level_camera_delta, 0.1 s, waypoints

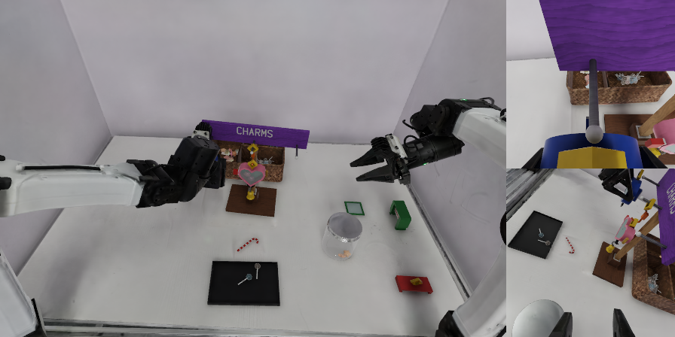R 250 434 479, -87 50 4, -16 -35 92, 30. L -107 483 555, 11 45 89, 99 1 -13, 68. Camera 691, 1 67 75, 100 -2 0

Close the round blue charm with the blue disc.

R501499500499500500499 L502500504500500500487
